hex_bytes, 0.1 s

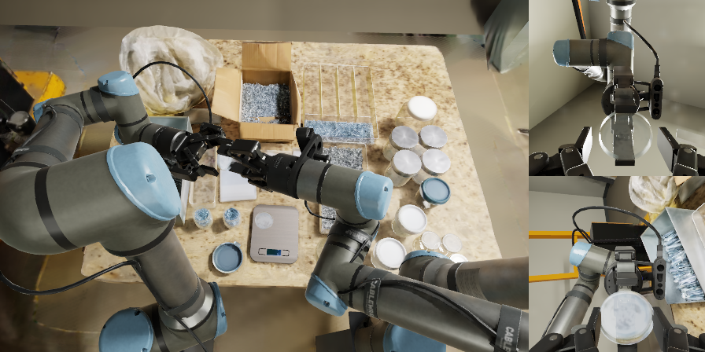R -69 613 351, -84 33 43, 29 95 -15, 55. L -79 617 355, 84 -33 -42, 45 0 89, 70. Camera 1003, 1 89 45, 100 -1 0

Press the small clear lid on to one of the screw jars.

800800800800800800D5D8057FF7FE800800800339
